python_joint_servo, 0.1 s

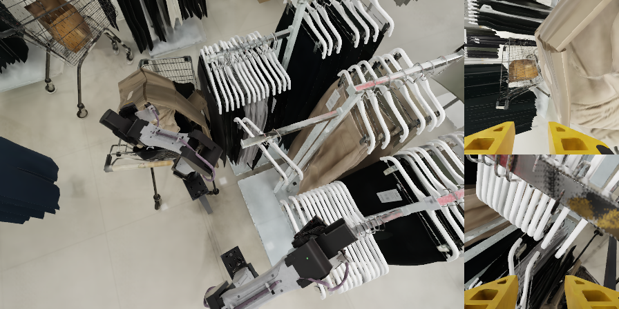R joints 3 72 91 -84 -8 77, 250 -195 1343, 43 16 -89, -85 -26 -45, 33. L joints 127 59 41 -24 45 111, -78 522 1249, 23 85 -48, 5 -50 -86, 23. Camera 11 -132 2122, 17 32 -93, 88 -48 0
right.servo_j([0.044, 1.253, 1.594, -1.466, -0.135, 1.344])
right.gripper.move(0.033)
left.servo_j([2.223, 1.025, 0.719, -0.425, 0.787, 1.942])
left.gripper.move(0.023)

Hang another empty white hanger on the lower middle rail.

right.servo_j([-0.123, 1.201, 1.574, -1.485, -0.143, 1.201])
left.gripper.move(0.024)
